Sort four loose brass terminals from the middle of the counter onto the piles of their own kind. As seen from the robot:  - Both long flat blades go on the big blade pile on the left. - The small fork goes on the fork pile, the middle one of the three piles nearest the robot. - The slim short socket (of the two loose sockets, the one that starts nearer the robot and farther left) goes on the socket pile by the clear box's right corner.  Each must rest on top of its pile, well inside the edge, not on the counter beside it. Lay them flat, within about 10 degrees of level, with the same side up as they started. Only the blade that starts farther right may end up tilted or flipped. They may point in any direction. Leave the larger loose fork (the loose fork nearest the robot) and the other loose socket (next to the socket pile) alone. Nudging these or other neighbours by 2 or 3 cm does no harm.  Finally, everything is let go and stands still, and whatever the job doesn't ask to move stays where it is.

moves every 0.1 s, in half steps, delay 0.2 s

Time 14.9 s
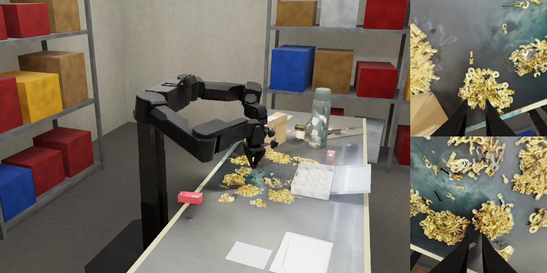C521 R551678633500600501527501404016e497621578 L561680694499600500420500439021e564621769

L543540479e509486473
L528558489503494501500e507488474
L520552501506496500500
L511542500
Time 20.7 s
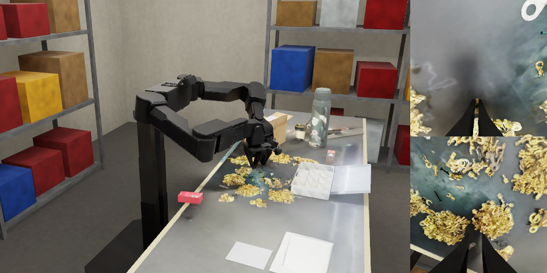C521 R551678633500600501527501404016e498620578 L570700690501600500420500439004e566620760

R519492531 L538432526
R527490535 L557448536496498495500
R522498534 L561470551499494496500
R528500543e544466545 L568478553499494496500
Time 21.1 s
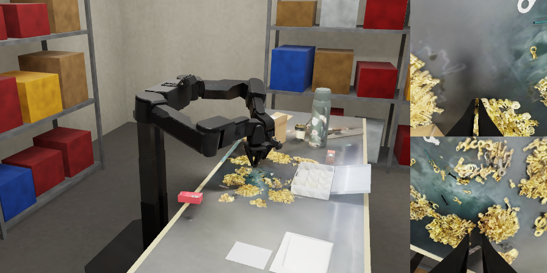C521 R553679639501600501527501404016e502616583 L572693695498600501419499442004e565616765

R531502552e550460556 L573480553499494496500e486466536
R534496547493500498500 L569484550499492496500e489468528
R532518543 L568486553500494496500
R526540539 L563492550500494496500
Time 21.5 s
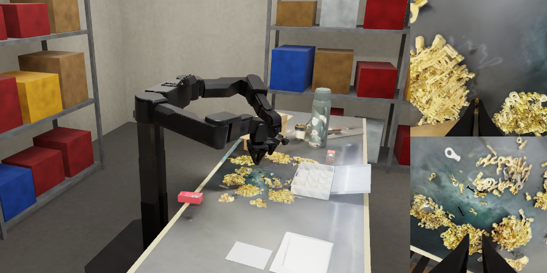C521 R557680649500600501527501404016e510614591 L583691704498600500419499441004e563613772

R519538527e528496538 L550492540501492497500
R510542513e520494529 L541496529500494496500
R510532498 L532500522
R514528499 L528504523
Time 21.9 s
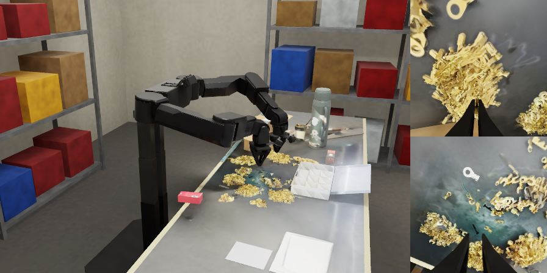C521 R560687656499600502527502404016e516615598 L590692710498600500420499440004e562611775

R509522501 L521502520
R504522500 L512502515
R507518497e506496509 L506506510e501490497
R505520496e506496509 L504510509e500490496
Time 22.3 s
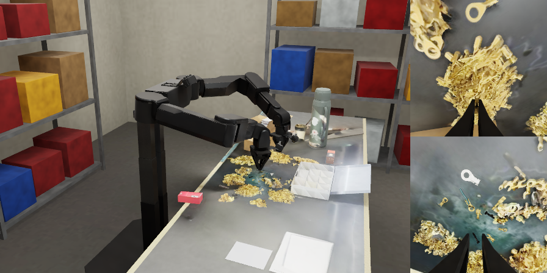C521 R561691657499600501526501404016e517616600 L594692712500600500420500440004e562611775

R501516497 L505504507
R506508498 L511492500
R506510498 L510492503
R504516499 L509490501
